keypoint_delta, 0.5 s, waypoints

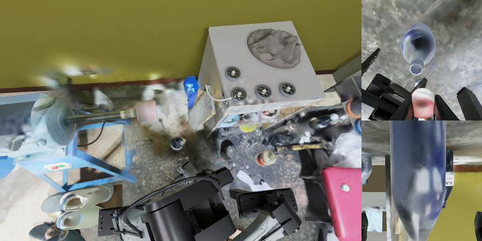R 87 887 -86, -3 38 92, -100 0 -4, 97. L 98 773 -35, 1 100 -2, 75 1 66, 20. Camera 1006, 3 95 32, 100 -3 0

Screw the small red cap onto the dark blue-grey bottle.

R502505502506497500497499501 L495502498481499489512499515
